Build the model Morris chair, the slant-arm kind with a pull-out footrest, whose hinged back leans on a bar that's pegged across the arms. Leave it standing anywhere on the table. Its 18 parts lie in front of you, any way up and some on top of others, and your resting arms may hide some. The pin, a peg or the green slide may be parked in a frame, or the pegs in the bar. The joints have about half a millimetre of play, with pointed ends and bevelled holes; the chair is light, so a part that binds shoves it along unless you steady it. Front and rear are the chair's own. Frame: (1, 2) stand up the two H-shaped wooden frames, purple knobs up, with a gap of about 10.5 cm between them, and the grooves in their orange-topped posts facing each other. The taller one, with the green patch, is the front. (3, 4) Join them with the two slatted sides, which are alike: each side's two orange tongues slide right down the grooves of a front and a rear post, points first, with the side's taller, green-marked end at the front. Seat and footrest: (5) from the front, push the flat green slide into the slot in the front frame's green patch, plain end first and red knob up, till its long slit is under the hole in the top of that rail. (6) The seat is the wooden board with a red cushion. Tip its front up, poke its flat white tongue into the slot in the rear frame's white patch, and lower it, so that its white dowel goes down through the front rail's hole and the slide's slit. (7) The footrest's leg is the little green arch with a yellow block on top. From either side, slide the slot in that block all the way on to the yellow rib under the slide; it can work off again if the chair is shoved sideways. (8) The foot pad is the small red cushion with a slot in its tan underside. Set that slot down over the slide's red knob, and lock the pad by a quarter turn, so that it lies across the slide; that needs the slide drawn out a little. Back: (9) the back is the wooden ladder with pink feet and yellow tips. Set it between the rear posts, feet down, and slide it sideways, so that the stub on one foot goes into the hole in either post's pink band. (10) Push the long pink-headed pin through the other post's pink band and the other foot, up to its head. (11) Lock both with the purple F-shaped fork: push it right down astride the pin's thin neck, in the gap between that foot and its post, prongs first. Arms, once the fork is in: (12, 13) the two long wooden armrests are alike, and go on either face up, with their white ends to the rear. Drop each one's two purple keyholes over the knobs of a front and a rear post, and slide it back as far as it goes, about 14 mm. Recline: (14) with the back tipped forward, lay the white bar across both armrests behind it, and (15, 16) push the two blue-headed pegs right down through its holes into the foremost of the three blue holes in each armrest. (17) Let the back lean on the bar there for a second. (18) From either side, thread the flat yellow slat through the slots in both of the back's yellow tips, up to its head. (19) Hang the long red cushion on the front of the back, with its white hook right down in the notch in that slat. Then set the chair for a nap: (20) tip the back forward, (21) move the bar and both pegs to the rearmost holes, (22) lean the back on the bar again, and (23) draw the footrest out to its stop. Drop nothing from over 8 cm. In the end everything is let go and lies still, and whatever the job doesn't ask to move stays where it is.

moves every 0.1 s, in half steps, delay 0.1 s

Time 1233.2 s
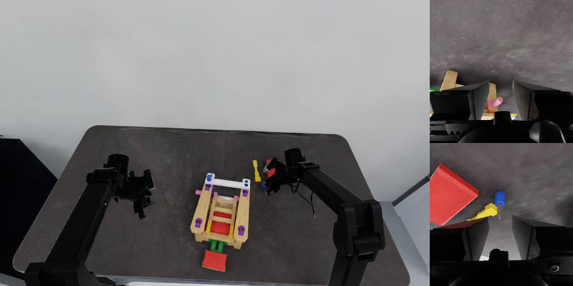C549 R559708372465587536431502428028 L451684341535590527462488592031

hold
hold
hold
hold
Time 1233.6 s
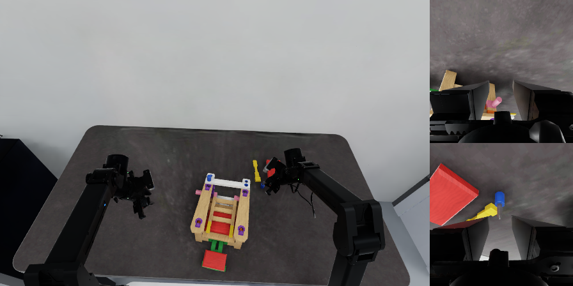C549 R559708372465587536431502428028 L450684342534590527461487591031

R492518507
R485538515
R481540516
R483532516
R487512512
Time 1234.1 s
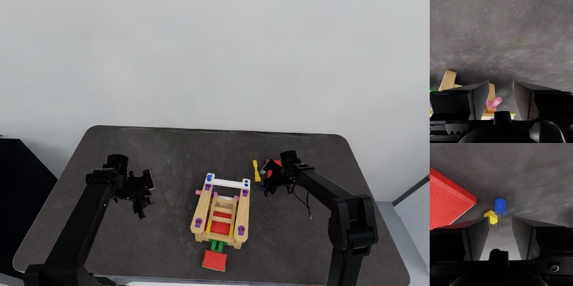C549 R557715374466587535431502428028 L450684342534590528461487591031

R494502507
R498494505503500501472
R497496503502498499472
R498496501500498500486
